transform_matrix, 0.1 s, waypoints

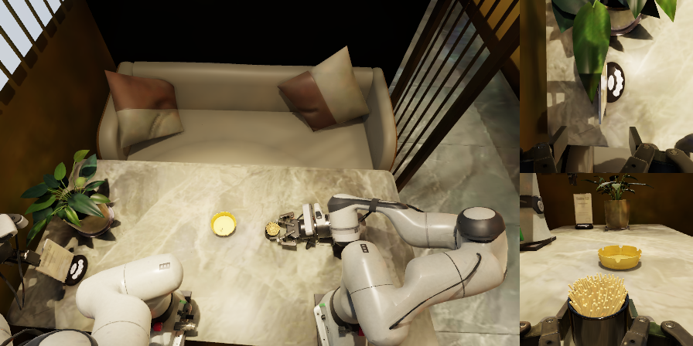R 288 -64 24, -3 98 -21, 100 3 0, 59. L 78 679 248, 6 0 -100, 1 -100 0, 71. Camera -177 -13 1165, 54 0 -84, 2 -100 1
right matrix: -0.008 0.999 -0.033 0.288 0.209 0.033 0.977 -0.064 0.978 0.001 -0.210 0.024; gripper: 0.059
left matrix: 0.998 0.006 0.062 0.078 0.006 -1.000 0.003 0.679 0.062 -0.003 -0.998 0.248; gripper: 0.071

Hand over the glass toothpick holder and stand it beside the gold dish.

right matrix: -0.006 0.999 -0.031 0.287 0.222 0.032 0.975 -0.066 0.975 -0.001 -0.222 0.022; gripper: 0.088
left matrix: 0.998 0.005 0.066 0.078 0.005 -1.000 0.002 0.678 0.066 -0.001 -0.998 0.237; gripper: 0.040
